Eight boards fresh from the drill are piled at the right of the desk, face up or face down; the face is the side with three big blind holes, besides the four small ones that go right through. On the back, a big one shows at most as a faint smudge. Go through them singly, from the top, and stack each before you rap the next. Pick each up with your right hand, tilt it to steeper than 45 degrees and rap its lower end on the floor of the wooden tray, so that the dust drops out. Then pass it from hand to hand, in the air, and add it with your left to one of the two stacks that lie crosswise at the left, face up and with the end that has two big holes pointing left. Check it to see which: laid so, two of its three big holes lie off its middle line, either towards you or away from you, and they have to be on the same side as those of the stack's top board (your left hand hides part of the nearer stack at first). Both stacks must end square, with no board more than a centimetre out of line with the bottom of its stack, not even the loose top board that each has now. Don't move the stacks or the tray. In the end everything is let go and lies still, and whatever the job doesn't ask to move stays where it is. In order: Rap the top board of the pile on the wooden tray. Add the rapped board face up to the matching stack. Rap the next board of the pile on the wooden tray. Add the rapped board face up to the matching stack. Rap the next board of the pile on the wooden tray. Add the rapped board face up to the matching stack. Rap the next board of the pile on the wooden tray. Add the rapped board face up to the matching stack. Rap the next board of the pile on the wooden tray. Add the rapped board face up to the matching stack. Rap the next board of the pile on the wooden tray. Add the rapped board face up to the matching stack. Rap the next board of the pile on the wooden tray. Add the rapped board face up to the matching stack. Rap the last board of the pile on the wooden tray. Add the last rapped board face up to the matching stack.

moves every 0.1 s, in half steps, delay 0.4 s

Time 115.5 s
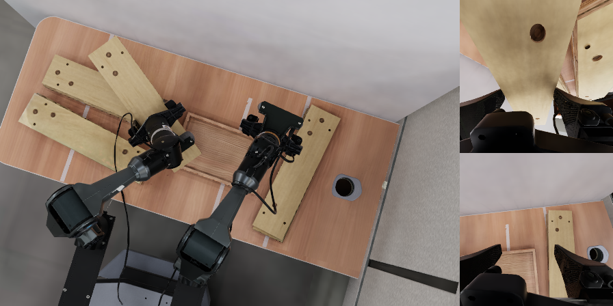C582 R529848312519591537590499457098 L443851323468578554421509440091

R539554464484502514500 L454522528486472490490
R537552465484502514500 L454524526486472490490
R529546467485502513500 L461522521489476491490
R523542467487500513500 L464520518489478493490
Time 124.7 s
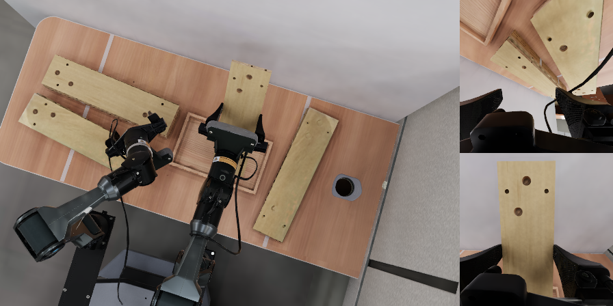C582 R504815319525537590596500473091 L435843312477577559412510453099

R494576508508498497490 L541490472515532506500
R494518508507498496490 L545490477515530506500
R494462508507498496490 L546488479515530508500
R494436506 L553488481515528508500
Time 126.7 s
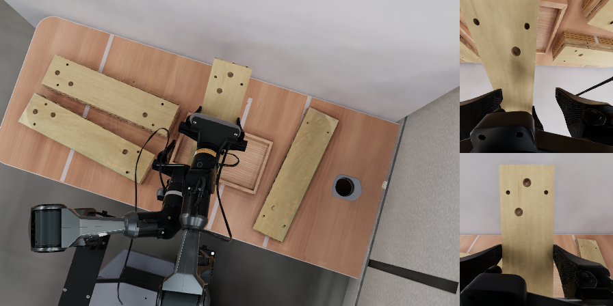C582 R491824317517562576596507473091 L476833298519553583402501522099

R483516506495498497490 L520504502506506504500
R485516505495498497490 L520504502506506504500
R487512506 L515504501506504504500
R490510508 L513504500503504503500
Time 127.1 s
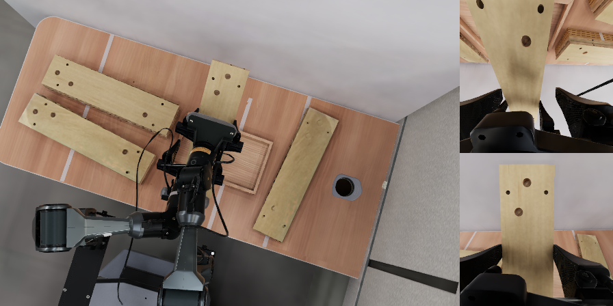C582 R489826316519565574596505471091 L478833298520552583403500523099

R490508509 L511502501
R492506509 L509502501
R492506509 L508504499
R492506509 L506504500
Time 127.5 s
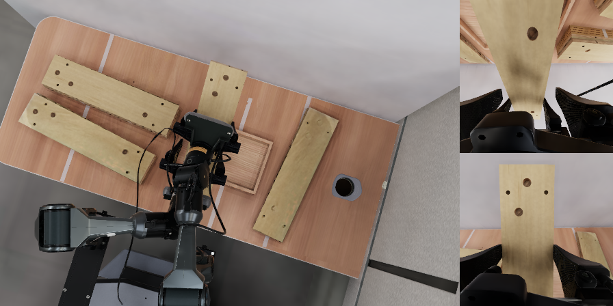C582 R488828316520567572595504470091 L479833298520551584403498524099

R492504509 L506504500
R494502508 L504502501
R496498506
R497496505
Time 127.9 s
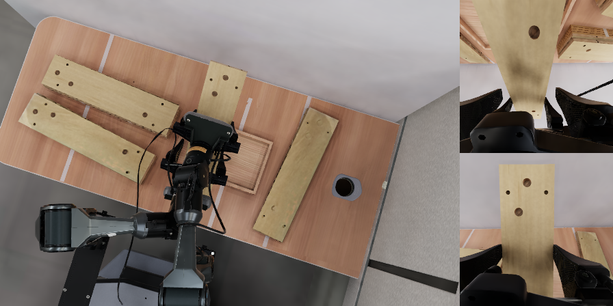C582 R488828316520567571595504470091 L480833298520551584403498525099

hold
hold
hold
hold
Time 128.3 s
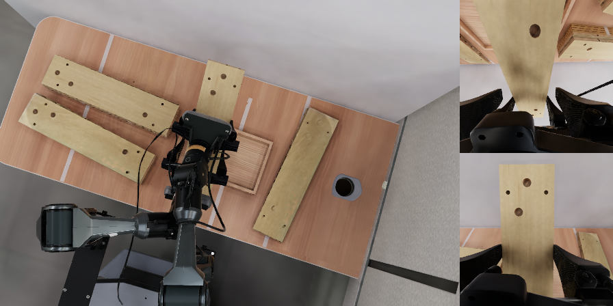C582 R487829317519567572596503472091 L480833298520550584403497525099

hold
L501506502
L502510506502498499500
L501512508
L499514511
L496518514
L496516512
L494518513
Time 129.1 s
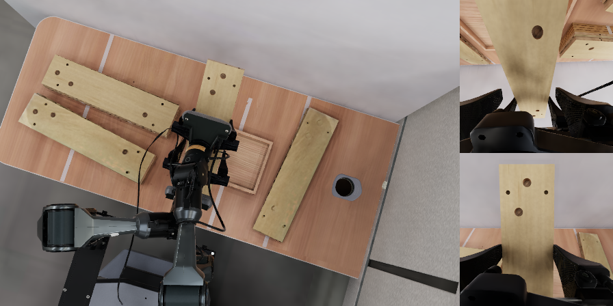C582 R487829317519567572596503472091 L481834298521550584404497526099

L494518513
L493516511
L493518511
L492518513
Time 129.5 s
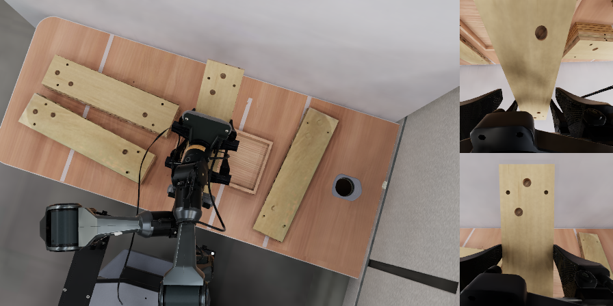C582 R487829317519567572596503472091 L482836299522550584404497526099

L492516513
L492512509
L492510507
L491510505
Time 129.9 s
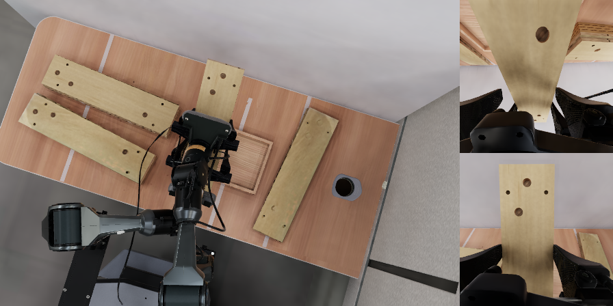C582 R487829317519567572596503472091 L483838301522550584404497526099

L491510505
L491510505
L491508505
L493508504
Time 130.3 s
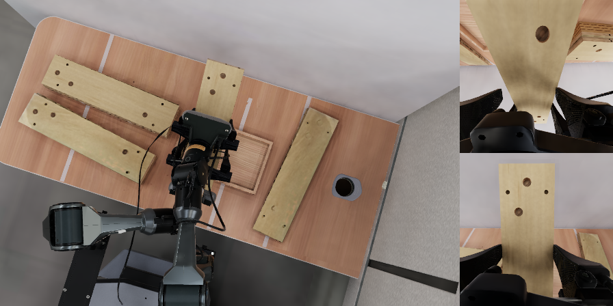C582 R487829317519567572596503472091 L483838301522549584404497526099

L492506503
L496504501
L496504501
L496502501
hold
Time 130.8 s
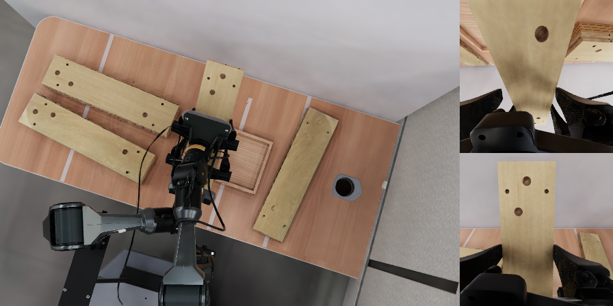C582 R487829317519567572596503472091 L482839302521549584404497526099

hold
L496496495
L497490491
L496486487
L498476486
L500474487
L503474491
L506476492
L506476494
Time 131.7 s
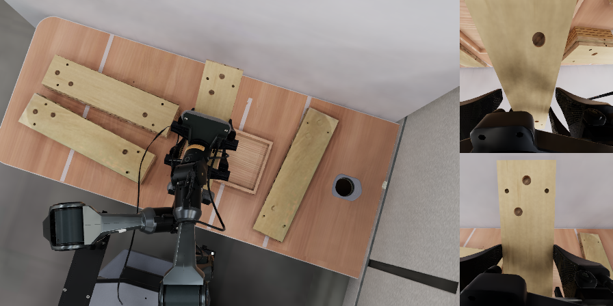C582 R487829317518567572596503472091 L481840302519551584403497524099

L506476494
L506476494
L507480496
L508486497
L506492498
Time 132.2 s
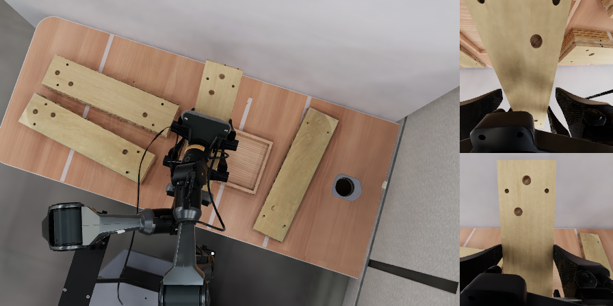C582 R487829317518567572596503472091 L480839301519551584403496524099

L502496499
hold
hold
hold
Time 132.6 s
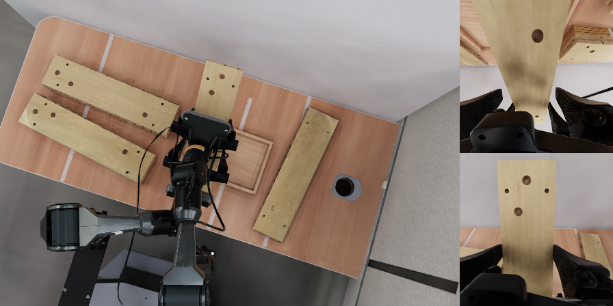C582 R487829317518567572596503472091 L481837300520550584403497525099

hold
L499504504506502500500
L498508507514502498500
L499512509512502498500
L499518511506500500500
L501520510
L499522511
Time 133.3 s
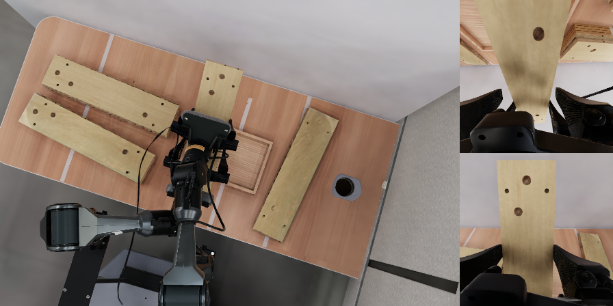C582 R487829317518567572596503472091 L481836300521549585403497525099

L499524511
L499524511
L501522508
L499520504
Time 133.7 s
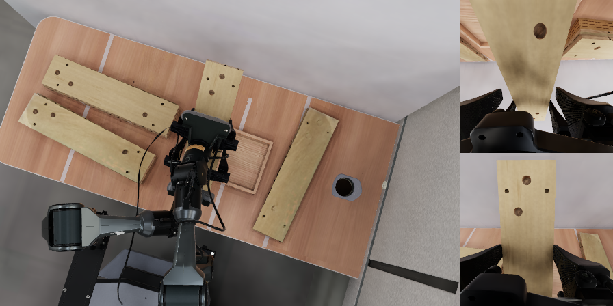C582 R487829317518567572596503472091 L481837301522545587403498525099

L499518503
L499518503
L499518503
L499514503
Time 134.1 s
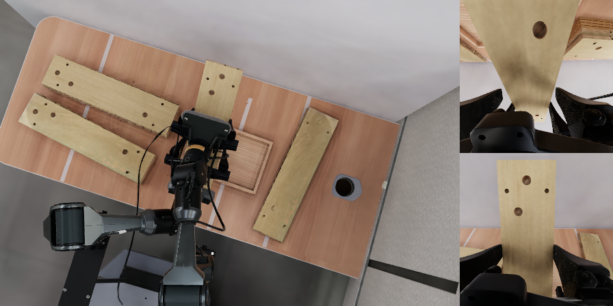C582 R487829317518567572596503472091 L482838302521544587403498525099

L501508502
hold
hold
hold
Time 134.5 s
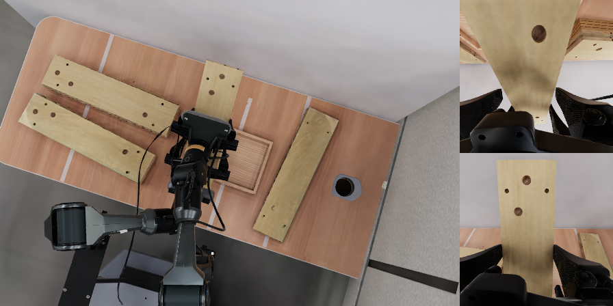C582 R487829317518567572596503472091 L481839303521545587403497526099

hold
L500500500500500500460
L500500500500500500460
L500500500500502500460
L500500500500500500460
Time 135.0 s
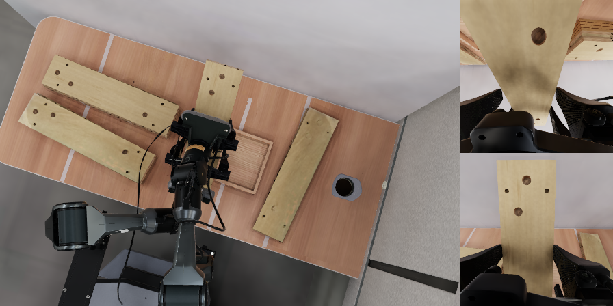C582 R487829317518567572596503472091 L481840303521545587403496526099

R500500500500500500514 L500500500500500500460
R499500498500500500509
R499498496500500500508
R498500494 L498494501
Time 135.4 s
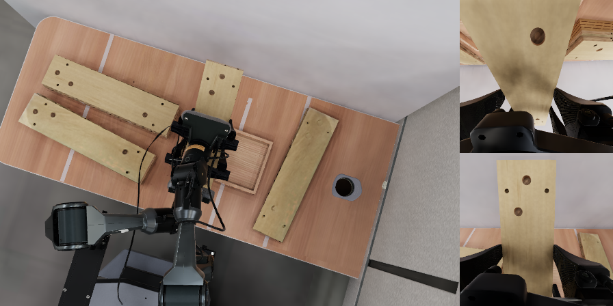C582 R487829317519567572596503472091 L481840303521545587403496526091

R498496488 L498490501
R496490480 L498492501
R507494477492504501500 L484498508497490497490
R518502477487506500500 L469504514492480494490
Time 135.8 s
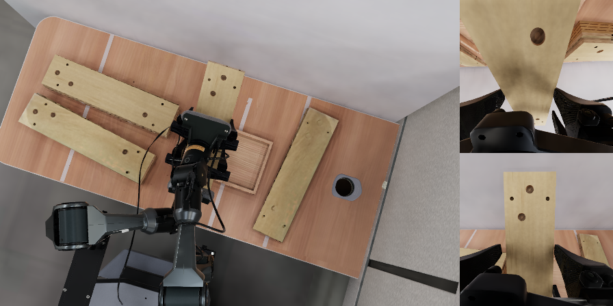C582 R487827317519566573596504472098 L482841303522546586404496527091

R534512480484508501500 L452512520487468492490
R547520482480510502500 L442516523484460489490
R558528483477512506500 L435518526481456487490
R565538485475512506500 L434518528479454488490
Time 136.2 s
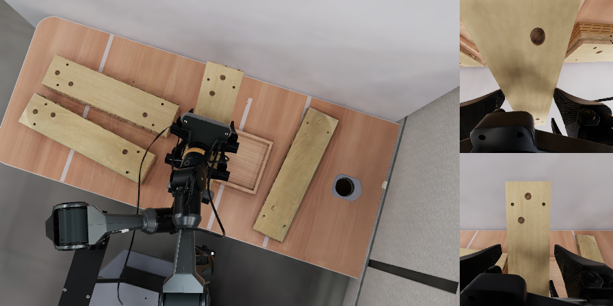C582 R487824315519565573596504472098 L481842303520547586403496525091

R570552483473510507500 L432516529479454488490
R572558482471508508500 L432512531479454488490
R572564481471506508500 L435508532481456487490
R571568479472506509500 L437502533481458487490
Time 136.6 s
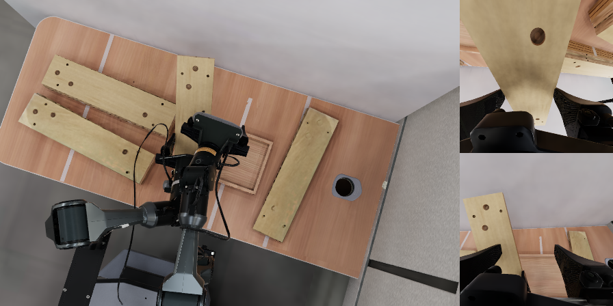C582 R495823313523570568594502466098 L471846306504555584400501504091

R549558484477504508500 L458498525487472492490
R547560482478504509500 L460496526487474492490
R550564479478502509500 L459496528486472490490
R546560481480502509500 L465496526489474491490
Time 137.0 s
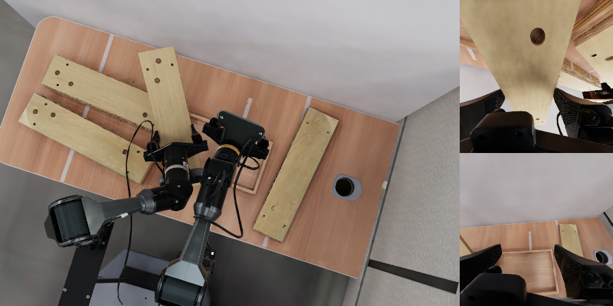C582 R508829311524578558592501461098 L459850311486565575403506477091

R547566478480502509500 L463496527488472489490
R551568475480502511500 L459498530488472489490
R545564477480502511500 L465500528489474491490
R546568474480502511500 L461504530487474492490
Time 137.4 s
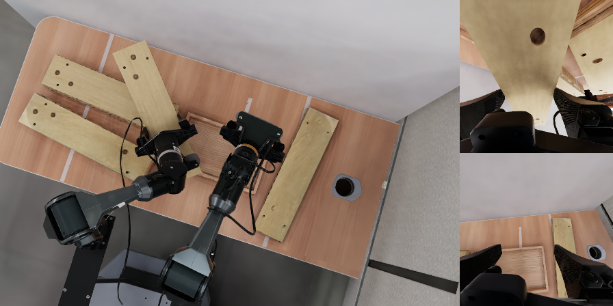C582 R517836308523583550591499459098 L451850316476571566409507460091

R548570472480500511500 L458506533484472490490
R542566474483500512500 L465506528487474492490
R541570472483500512500 L461510530487472492490
R543572471483500512500 L458514531486470490490
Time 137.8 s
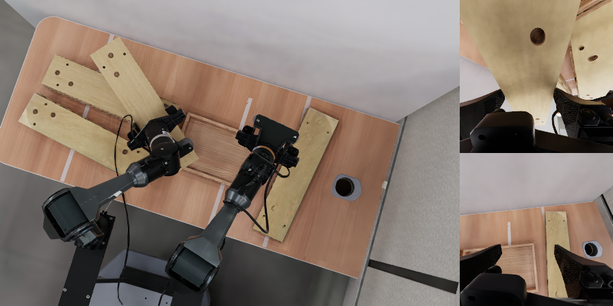C582 R526843305522588543590498457098 L444850320470576557417509444091

R535566474485500511500 L465512528488476489490
R537568471485500511500 L459516530488472489490
R537568471485500511500 L459518528486470490490
R529560474487500511500 L468516525488474489490
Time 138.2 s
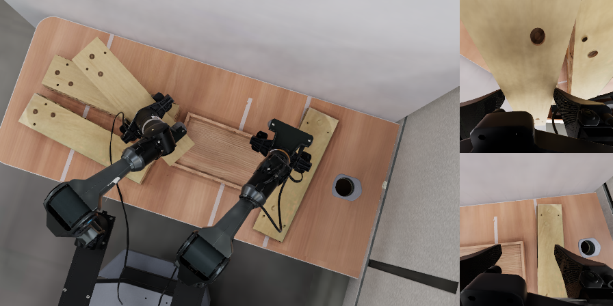C582 R535851301519591536590498457098 L436852325464582545428507430091

R523556475489500510500 L469516521491476490490
R516552478490500509500 L473516520491480490490
R515550480490500509500 L478516518493482492490
R511544484492500509500 L482512515493484492490
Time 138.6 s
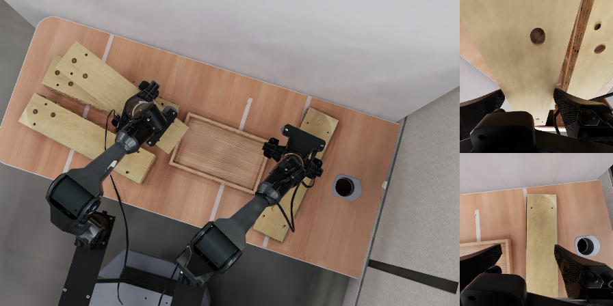C582 R542860297516594530590498457098 L429855329462586533442505418091

R505534490494502508500 L491506511496490495490
R501530491496502508500 L494506508496492495490
R497530492496500508500 L495506510499492496490
R497532491494500508500 L493508511499492496490
